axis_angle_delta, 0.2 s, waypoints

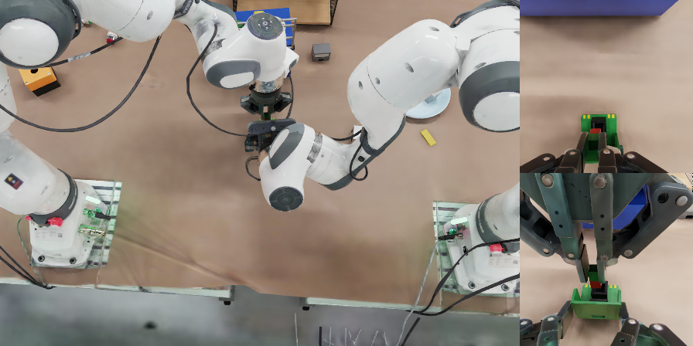R 245 25 21, 76 11 -64, 15 -99 1, 50. L 276 34 57, -3 -1 -100, 16 -99 0, 11. Camera -250 19 1061, 34 2 -94, 6 -100 0

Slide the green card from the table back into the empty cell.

right position: 0.0 0.0 0.0; gripper: 1.1
left position: 0.1 -0.3 -0.6; rotation: 0.67 -0.10 0.74 0.6; gripper: 0.0
